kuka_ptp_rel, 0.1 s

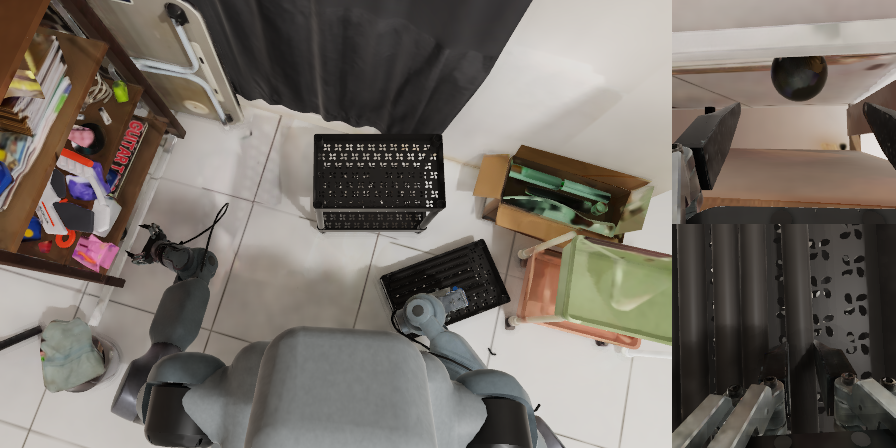R joints -85 60 0 104 85 18 73, 206 -291 58, 16 -34 -93, -91 -41 -1, 17. L joints 71 -62 -18 -68 119 20 56, 333 609 76, 29 81 -51, -94 35 0, 78. Camera 108 9 1445, 22 1 -98, 6 -100 0

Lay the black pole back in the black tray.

R: GRIP(0.0)
L: PTP_REL {A1 -0.15, A2 -0.04, A3 -0.06, A4 0.03, A5 -0.05, A6 -0.05, A7 0.11}
L: GRIP(78.6)
